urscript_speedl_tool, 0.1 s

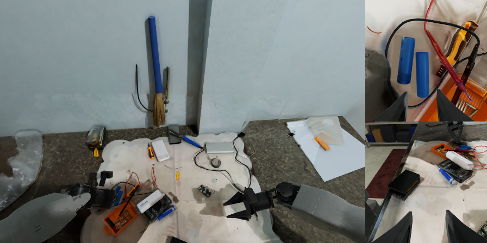R 170 703 221, -93 33 -14, -15 1 99, 39. L -300 798 297, 22 93 31, 97 -17 -18, 32. Base. Camera 850, 0 72 69, 100 0 0

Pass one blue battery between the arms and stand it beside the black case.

speedl(in_tool([0.000, 0.000, 0.000, 0.00, 0.00, 0.00]), a=5) # right
rq_move(142) # right
speedl(in_tool([-0.003, 0.001, 0.030, 0.00, 0.00, 0.00]), a=5) # left
rq_move(162) # left
set_base([0.000, 0.000, 0.00])
